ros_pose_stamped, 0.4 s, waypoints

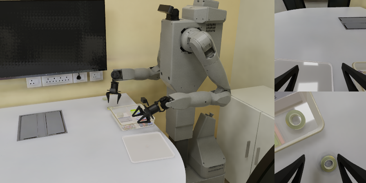R 463 -224 80, 21 30 -93, 91 -42 7, 67. L 441 241 145, 93 0 -37, 0 -100 0, 90. Camera 973 1693 888, -33 -88 -34, -94 35 0
right_pose: {position: {x: 0.4631, y: -0.2239, z: 0.0799}, orientation: {x: -0.825, y: -0.534, z: -0.172, w: 0.070}}
right_gripper: {position: 0.0667}
left_pose: {position: {x: 0.4412, y: 0.2412, z: 0.1453}, orientation: {x: 0.829, y: 0.001, z: 0.559, w: 0.001}}
left_gripper: {position: 0.0896}

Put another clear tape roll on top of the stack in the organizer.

right_pose: {position: {x: 0.4712, y: -0.2734, z: 0.0533}, orientation: {x: -0.794, y: -0.579, z: -0.165, w: 0.081}}
right_gripper: {position: 0.0670}
left_pose: {position: {x: 0.4425, y: 0.2436, z: 0.1462}, orientation: {x: 0.829, y: 0.001, z: 0.560, w: 0.001}}
left_gripper: {position: 0.0894}
